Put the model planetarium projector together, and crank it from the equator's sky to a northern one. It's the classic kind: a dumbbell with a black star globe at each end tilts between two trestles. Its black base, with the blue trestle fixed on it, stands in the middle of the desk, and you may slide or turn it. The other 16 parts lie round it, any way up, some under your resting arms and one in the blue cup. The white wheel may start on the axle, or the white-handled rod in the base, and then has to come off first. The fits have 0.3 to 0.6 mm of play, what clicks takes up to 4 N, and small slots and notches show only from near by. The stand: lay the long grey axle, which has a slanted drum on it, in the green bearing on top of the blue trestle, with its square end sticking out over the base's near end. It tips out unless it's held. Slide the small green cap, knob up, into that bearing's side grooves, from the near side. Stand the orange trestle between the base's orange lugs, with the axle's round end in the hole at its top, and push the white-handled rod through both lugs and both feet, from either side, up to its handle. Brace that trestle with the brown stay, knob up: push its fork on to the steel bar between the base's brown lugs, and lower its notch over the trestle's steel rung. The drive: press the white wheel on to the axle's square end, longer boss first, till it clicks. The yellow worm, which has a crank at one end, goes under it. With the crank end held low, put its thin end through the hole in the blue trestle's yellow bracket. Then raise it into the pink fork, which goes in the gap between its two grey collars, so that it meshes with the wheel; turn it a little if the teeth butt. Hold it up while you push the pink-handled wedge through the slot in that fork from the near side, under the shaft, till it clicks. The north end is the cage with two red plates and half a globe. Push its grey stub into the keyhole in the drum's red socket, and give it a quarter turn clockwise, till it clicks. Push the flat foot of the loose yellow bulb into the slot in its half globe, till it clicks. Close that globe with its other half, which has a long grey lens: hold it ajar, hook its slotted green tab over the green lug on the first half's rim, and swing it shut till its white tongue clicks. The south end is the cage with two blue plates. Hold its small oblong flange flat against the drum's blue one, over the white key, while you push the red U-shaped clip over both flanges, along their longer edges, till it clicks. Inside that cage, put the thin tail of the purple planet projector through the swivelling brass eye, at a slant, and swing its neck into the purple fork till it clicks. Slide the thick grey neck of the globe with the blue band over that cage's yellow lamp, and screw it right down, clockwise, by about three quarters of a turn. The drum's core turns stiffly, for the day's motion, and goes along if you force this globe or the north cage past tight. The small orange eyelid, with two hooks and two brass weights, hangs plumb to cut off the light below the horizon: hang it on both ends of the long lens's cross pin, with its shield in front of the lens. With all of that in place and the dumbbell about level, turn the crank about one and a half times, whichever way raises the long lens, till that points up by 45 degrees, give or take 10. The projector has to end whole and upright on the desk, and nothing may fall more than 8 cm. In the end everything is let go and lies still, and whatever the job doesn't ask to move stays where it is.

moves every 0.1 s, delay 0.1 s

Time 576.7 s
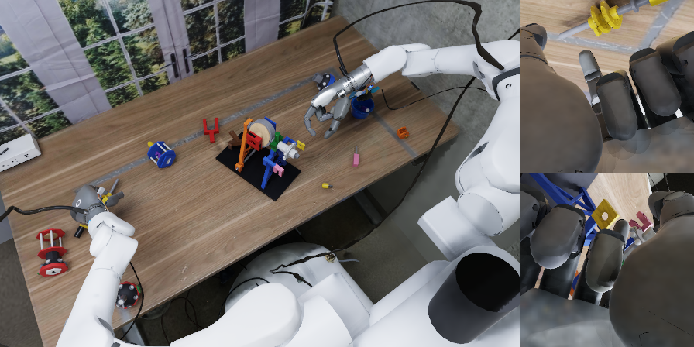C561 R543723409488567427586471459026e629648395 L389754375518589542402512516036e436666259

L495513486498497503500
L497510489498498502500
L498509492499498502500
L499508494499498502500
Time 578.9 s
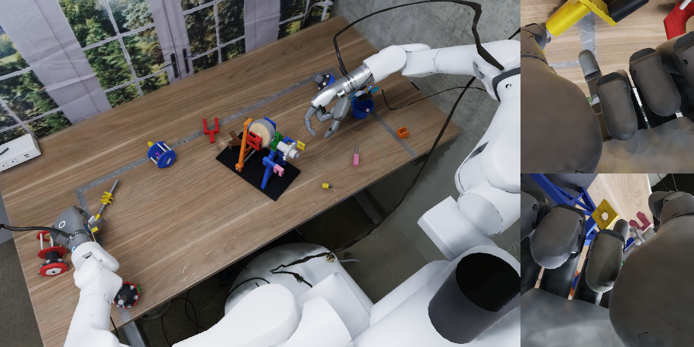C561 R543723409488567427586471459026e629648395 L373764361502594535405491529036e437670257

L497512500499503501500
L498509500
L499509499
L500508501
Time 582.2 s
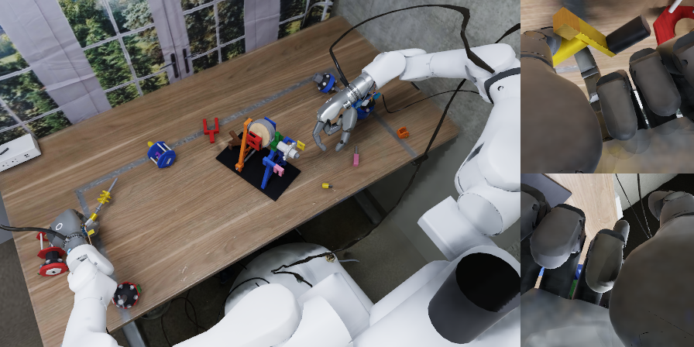C561 R550726397502568427595475479026e627652395 L375763359505594533406494533015e437668254

R510504473502488505500e506513497 L534488494500506493490
R504501485501493504500 L521492498500504496490
R504501486501494504505 L522493500500503496490
R506502481503492506505 L530493499500504495490
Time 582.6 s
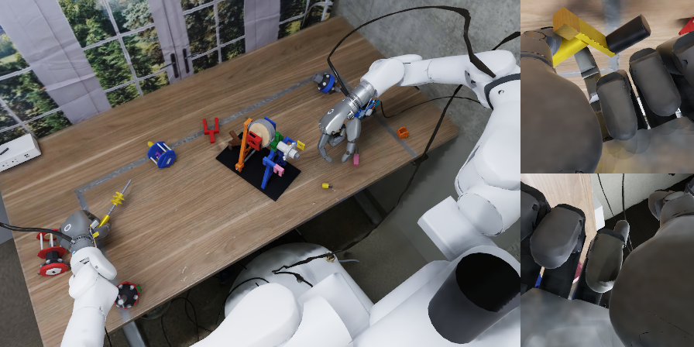C561 R553727389507570429597479490027e628655395 L385761357514594531408501538015e438664249

R509502475503490507500 L536494498500505494490
R505500484502494504500 L523496499500503496490
R503500487503495505500e511508494 L524495501500503496490
R504502485505494508500e515510492 L530494501500504495490
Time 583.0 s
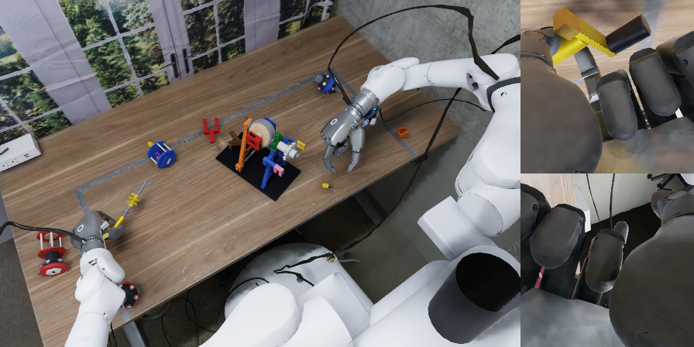C561 R556728382510573433599486500030e631657394 L396760356522593529410508542015e439661245

R504502481506493509500 L537494501500505494490
R502499488504496506500 L524494501500503496490
R501500491505497506500 L526493502500503496490
R501503491507497508500 L531492504500504496490
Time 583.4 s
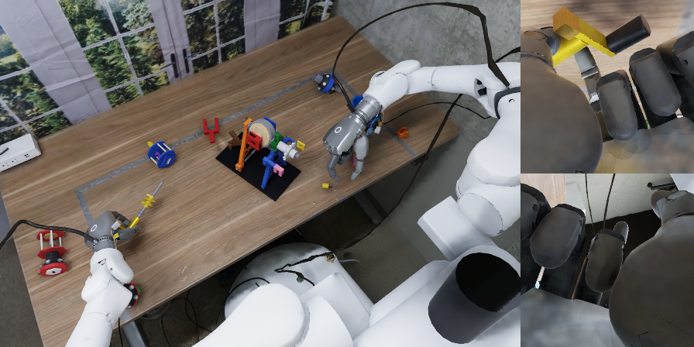C561 R558730376508579439600495506030e636659391 L408759355529592527413514546015e439656244

R501504489508497509500 L536493504500504495490
R499501493505498506500 L523494503500503497490
R498502497505499505500 L523494504500503497490
R498505500508501506500 L529494504500503496490
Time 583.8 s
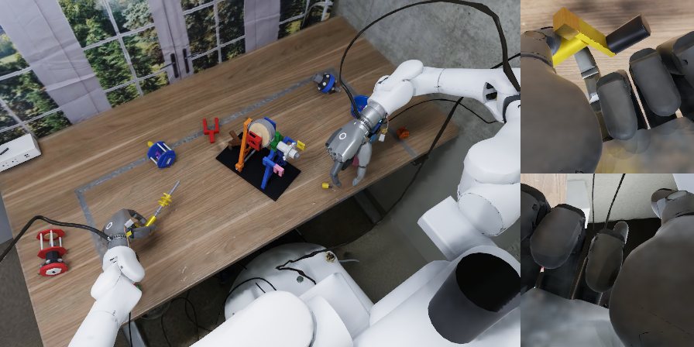C561 R559731373501585448599505510030e642660387 L420758355536590524416520550015e439653244

R499507500510502507500 L538495505500504495490
R498503499506501505500 L524496504500503497490
R498503502506501504500 L524496504500502497490
R498507506509503504500 L529495505500503497490
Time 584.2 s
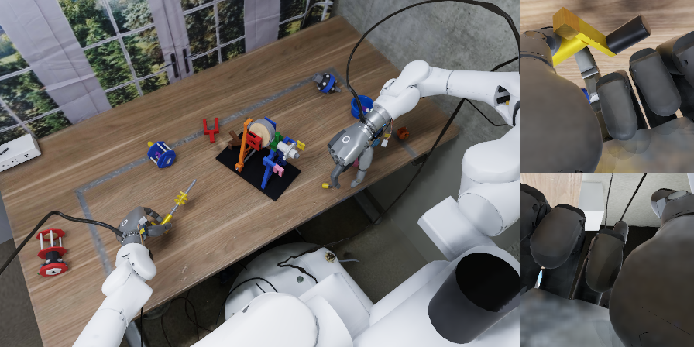C561 R558734373494590456599510508030e646659383 L431757356542588522419525553015e439652243

R499508507511504505500 L538495506500504496490
R498504503507502503500 L524496505500503497490
R499505506506502502505 L524496505500503497490e496493509
R499509512507502502505 L530496506500503496490e495491512
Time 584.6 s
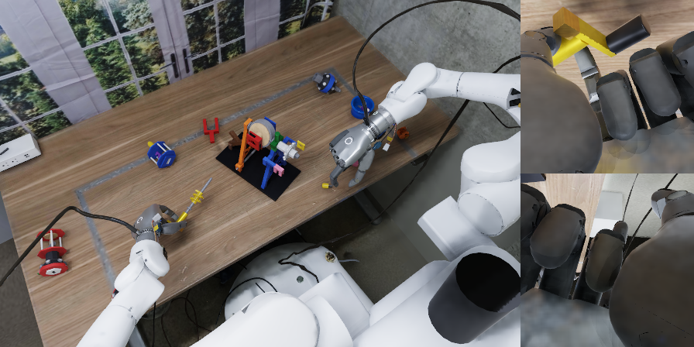C561 R558737376488594468599514506032e650656380 L443756357548586520423530556015e439651244

R501506508507504501500e501468499 L523496505500503498490
R502505507509506502500e503460495 L522496505500502498490
R503503503507505502500e504464493 L515497504
R507507506510506501500e509467488 L525496506500503498490
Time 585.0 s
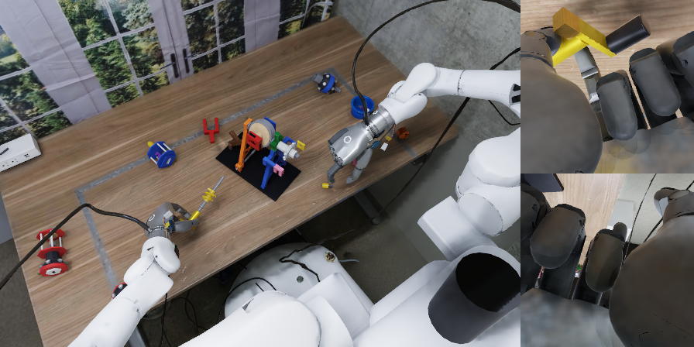C561 R557739380486596475599515503034e650652380 L453756358551584518426534558015e437649248

R509511511513507501500e512470483 L530496507500503497490
R511513515515508501500e513476481 L537495509500504496490
R509511512512507501500e511483485 L524496506500503498490
R510512515510505499500e508490489 L524496507501503498490
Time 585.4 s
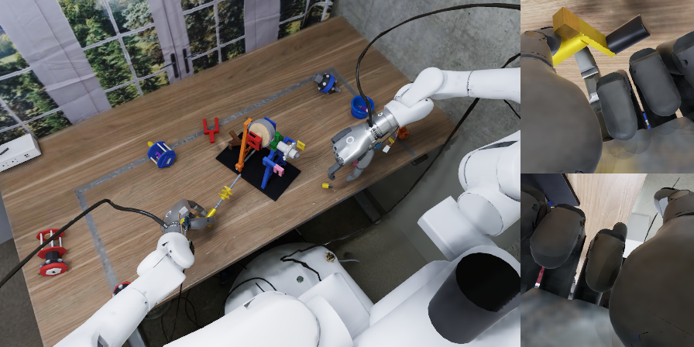C561 R558742384484598487599516499034e652646378 L464755360555582515429537560015e436648251

R507508509506502498500 L514497506e496494514
R502502503 L508498504e497494510
L499498502
L498498502
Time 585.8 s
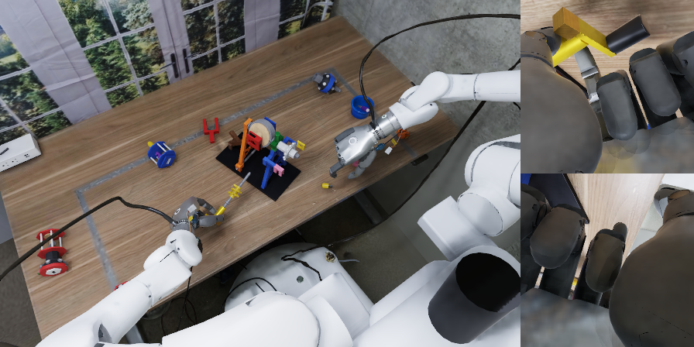C561 R561745387486599494599514497034e654644375 L469755361557581514431538561015e435647255

L499498502
L499498502
L499498502
L499498502
L499498502
L499498502
L499499502
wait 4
R502511508 L511502499499502500490
R504521516 L523505498498503500490
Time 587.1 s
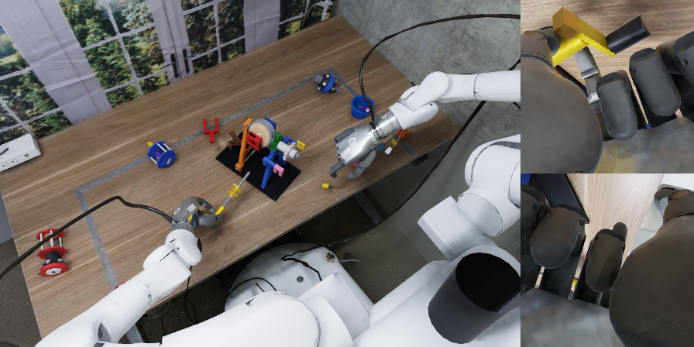C561 R560745387485599494599515497034e652643376 L469755361557581515431538561015e435647256

R507529521 L533507498498505499490
R508532521 L536507499498507499490
R507533522 L535506499498507499490
R506523515 L524504499499504499490
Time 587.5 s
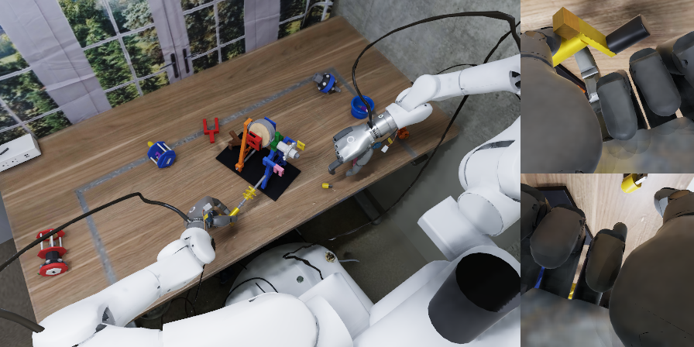C561 R562757397485599494599515498034e642643386 L482757361558581508436540566015e434647264

R505521516e486514510 L525502501499503499490
R504524521e481519513 L530502503499504498490
R505529525 L538500505500506497490
R504519515 L523501502500504498490
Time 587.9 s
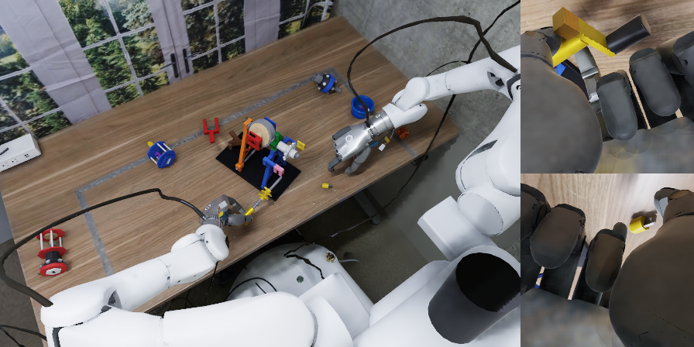C561 R564764403485599494599515497034e635646391 L491758362560580505439541568015e433648270

R497504519502498498500 L521497505500501497490
R490493528503495498500 L523494510500499495490
R484487536504495498500 L529491513501500495490
R491493524503497498500 L520493509501500497490
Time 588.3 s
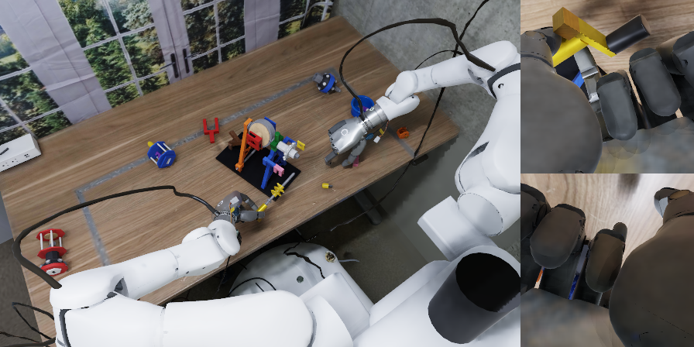C561 R562765412488599496599512502034e627648396 L500756365564577504442545568015e434650276

R491493522503496498500 L512492508500499497490
R489492526504494497500e479505506 L506491510499497497490
R483489534505494497500e473506507 L506488514500497498490
R488492523503497499500 L505491510
